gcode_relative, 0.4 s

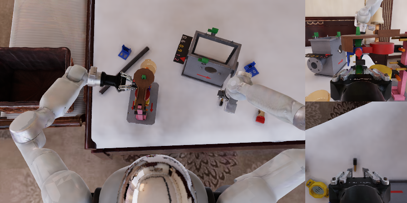R 455 -347 58, 17 -6 -98, 34 94 0, 28. L 493 40 148, -9 -98 -17, -100 9 -1, 16. Camera 51 11 1278, 31 -1 -95, 0 -100 1

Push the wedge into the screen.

T1 G91 G1 X1.0 Y-4.0 Z-4.3 A0.0 B0.0 C0.0 S26.7
T2 G91 G1 X0.0 Y0.0 Z0.0 A0.0 B0.0 C0.0 S0.0
